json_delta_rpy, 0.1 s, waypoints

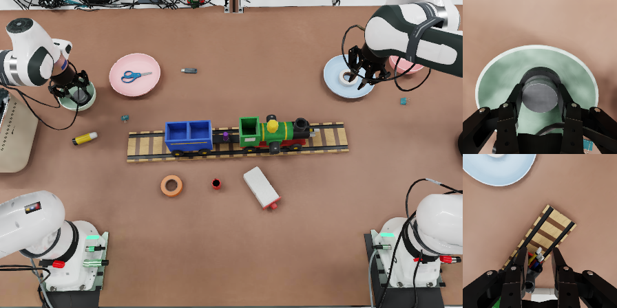R 443 -362 242, -10 6 -99, -80 -60 5, 32. L 538 592 42, 0 1 -100, 52 -85 0, 49. Camera -94 16 1035, 36 1 -93, -1 -100 -1

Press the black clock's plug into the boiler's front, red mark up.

{"right": {"position": {"x": -0.3, "y": -0.7, "z": 0.2}, "rotation": {"roll": 0.2, "pitch": 0.0, "yaw": 0.0}}, "left": {"position": {"x": -3.3, "y": 0.1, "z": 1.3}, "rotation": {"roll": -0.1, "pitch": 0.2, "yaw": 0.0}, "grip": 0.10}}
